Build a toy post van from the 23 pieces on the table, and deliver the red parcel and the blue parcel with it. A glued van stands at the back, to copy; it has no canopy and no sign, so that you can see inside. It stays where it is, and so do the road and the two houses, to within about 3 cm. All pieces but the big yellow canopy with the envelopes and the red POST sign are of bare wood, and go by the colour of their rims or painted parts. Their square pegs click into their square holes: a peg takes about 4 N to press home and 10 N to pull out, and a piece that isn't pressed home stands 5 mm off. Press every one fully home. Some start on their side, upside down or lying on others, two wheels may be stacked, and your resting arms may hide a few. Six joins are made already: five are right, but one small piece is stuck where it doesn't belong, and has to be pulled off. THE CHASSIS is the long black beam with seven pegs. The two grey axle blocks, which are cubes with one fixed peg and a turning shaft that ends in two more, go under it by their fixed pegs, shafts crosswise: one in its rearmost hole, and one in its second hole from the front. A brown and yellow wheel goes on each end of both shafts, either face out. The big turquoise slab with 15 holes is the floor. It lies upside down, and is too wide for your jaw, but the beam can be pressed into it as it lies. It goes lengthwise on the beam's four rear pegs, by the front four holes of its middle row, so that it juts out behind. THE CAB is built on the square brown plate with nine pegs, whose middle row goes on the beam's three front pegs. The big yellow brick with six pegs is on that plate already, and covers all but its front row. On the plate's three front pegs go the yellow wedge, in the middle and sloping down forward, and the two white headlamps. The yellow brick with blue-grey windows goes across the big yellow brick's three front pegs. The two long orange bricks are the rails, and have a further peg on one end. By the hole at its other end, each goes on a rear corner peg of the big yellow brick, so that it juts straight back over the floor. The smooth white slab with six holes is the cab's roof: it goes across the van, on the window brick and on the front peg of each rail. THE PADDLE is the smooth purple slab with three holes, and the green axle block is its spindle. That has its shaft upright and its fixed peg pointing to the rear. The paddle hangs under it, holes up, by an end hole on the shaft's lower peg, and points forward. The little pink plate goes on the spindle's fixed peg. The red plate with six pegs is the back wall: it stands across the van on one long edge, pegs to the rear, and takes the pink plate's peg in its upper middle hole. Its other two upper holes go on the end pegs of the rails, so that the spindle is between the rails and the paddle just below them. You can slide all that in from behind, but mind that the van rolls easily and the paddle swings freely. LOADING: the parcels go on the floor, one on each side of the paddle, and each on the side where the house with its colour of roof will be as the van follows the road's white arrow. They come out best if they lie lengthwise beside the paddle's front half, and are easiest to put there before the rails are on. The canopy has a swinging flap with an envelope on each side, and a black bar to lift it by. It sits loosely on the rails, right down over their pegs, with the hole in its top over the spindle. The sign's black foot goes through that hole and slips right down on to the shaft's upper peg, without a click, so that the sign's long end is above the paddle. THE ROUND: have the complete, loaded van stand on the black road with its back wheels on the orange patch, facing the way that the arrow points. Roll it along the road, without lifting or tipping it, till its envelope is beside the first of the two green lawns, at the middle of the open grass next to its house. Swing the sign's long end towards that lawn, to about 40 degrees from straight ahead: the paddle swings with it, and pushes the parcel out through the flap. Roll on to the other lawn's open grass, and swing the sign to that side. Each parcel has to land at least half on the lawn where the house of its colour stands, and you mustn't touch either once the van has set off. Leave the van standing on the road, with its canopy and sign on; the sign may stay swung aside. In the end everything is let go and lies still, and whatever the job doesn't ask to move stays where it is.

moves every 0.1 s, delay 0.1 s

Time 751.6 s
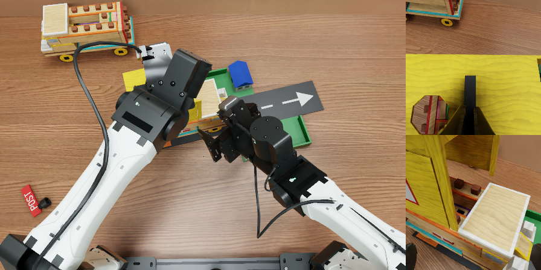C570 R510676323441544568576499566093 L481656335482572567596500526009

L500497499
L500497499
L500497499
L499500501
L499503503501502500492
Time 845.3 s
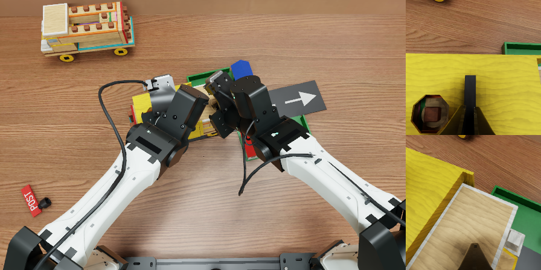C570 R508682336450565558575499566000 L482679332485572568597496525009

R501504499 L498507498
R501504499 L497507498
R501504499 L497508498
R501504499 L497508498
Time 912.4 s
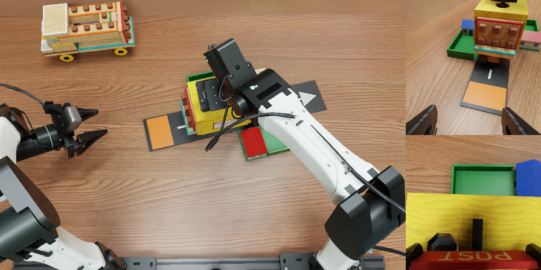C570 R514679343485586549597503526083 L445684325583532545547501412053

R505500500
R502501499
R498501499
R497501498
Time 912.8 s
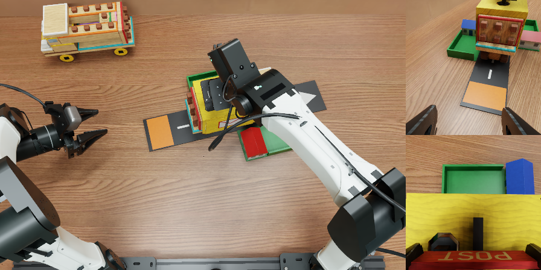C570 R517679344488586550597500524083 L445684325583532545547501412053

R496501498
R497501499
R497501499
R497501499
R497501499
R498501499
hold
R498501500499496500490
R498501501499493500490
R497501502499486500490
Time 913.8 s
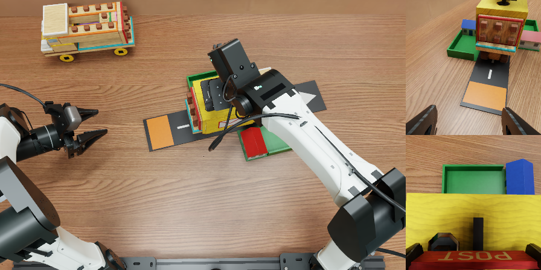C570 R516678344487586550597500525083 L445684325583532545547501412053

R496501503499481500490
R495501504499476500490
R494501504499473499490
R493501505500472499490
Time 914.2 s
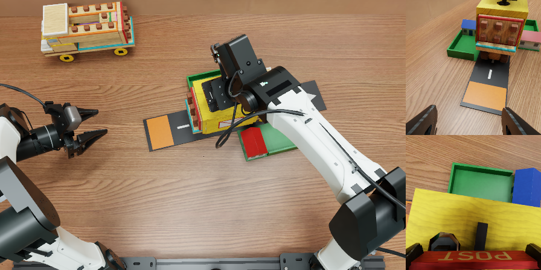C570 R516678345478586546590500543083 L445684325583532545547501412053

R491501505500470499490
R489501505499469500490
R487501505499469500490
R488501504499472501490
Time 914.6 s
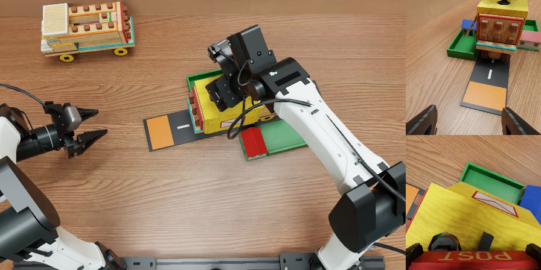C570 R515678346468586539576499565083 L445684325583532545547501412053

R488501503500474501490
R490501502500480501490
R491501502499484501490
R492501501499490501490
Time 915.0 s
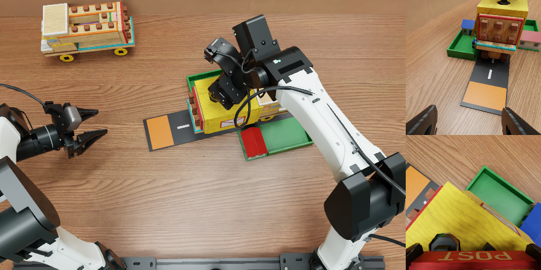C570 R514678347461586532561498579083 L445684325583532545547501412053

R493501501499494502490
R494501501498496502490
R495502501498497502490
R495502501498498502490
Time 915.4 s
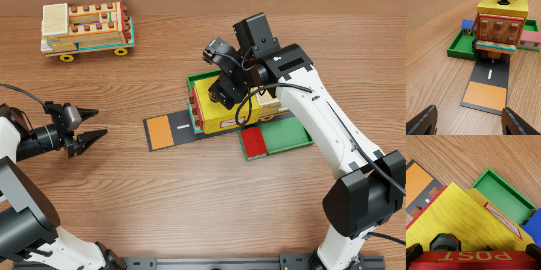C570 R514678347459586531557498582083 L445684325583532545547501412053

R495501501
R498501501
hold
hold
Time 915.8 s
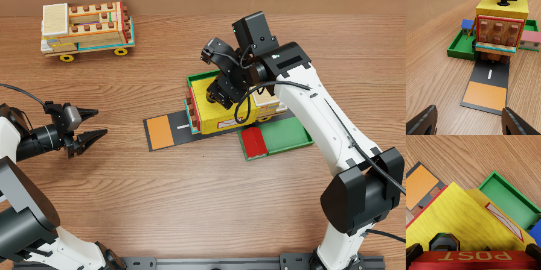C570 R512679347457586529556500583083 L445684325583532545547501412053

R501500502
hold
R501500502
R501500501
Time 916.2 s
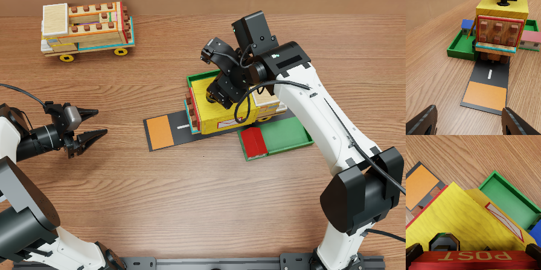C570 R512679347457586528556501583083 L445684325583532545547501412053

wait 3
L506506512500502501500
L513512523500504501500
L525522539498507500500
L533528549495508499500
L536530554493508498500
